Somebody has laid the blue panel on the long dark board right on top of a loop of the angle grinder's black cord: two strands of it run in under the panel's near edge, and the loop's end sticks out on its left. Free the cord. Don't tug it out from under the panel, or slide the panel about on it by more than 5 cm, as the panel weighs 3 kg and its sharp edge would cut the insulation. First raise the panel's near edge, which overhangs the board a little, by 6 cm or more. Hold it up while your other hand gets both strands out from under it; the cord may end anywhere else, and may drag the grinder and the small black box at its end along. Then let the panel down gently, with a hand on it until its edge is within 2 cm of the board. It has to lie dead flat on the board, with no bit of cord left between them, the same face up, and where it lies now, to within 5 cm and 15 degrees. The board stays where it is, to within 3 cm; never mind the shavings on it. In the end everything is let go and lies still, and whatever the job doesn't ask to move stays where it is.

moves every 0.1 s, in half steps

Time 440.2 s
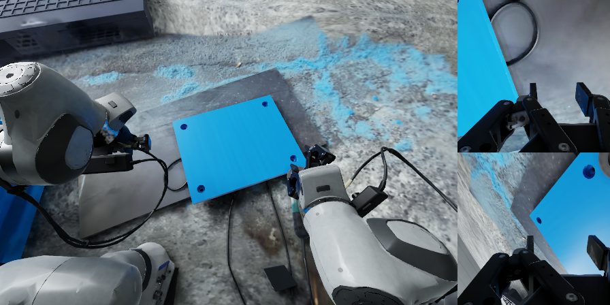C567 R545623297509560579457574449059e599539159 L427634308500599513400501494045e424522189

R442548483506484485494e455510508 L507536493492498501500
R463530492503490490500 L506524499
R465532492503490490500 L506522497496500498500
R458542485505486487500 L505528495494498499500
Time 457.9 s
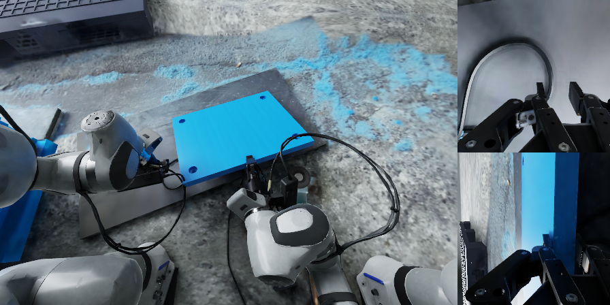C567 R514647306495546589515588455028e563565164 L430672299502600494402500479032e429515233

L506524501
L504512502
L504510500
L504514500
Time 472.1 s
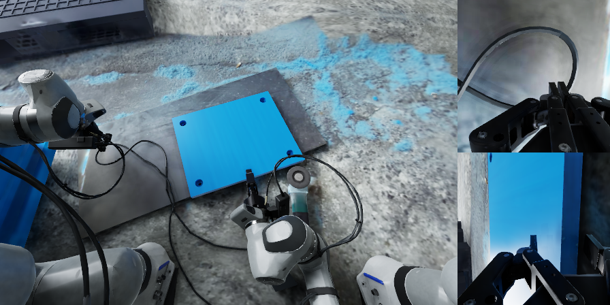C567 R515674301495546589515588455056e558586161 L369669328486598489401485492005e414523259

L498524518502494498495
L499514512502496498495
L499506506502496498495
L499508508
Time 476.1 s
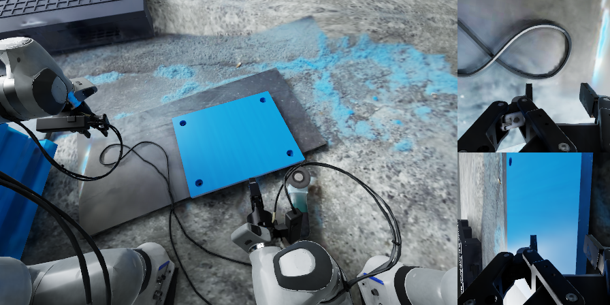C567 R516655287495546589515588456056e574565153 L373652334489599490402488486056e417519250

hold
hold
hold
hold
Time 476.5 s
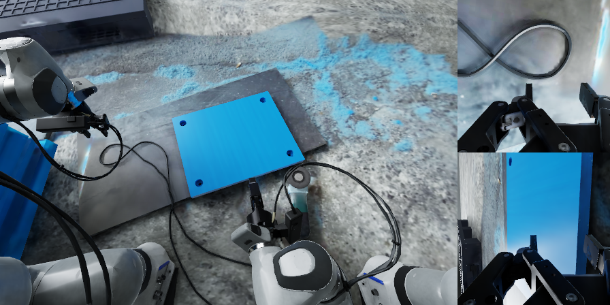C567 R516655287495546589515588456056e574565153 L373652334489599490402488486056e417519250

hold
hold
hold
hold
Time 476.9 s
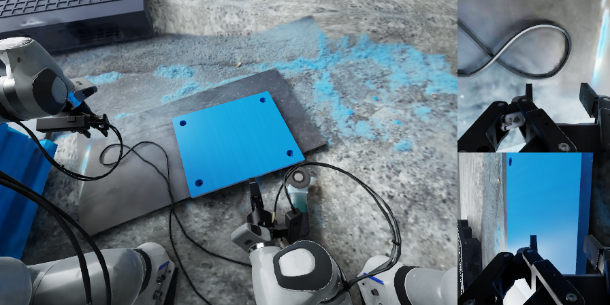C567 R516655287495546589515588456056e574565153 L373652334489599490402488486056e417519250

done
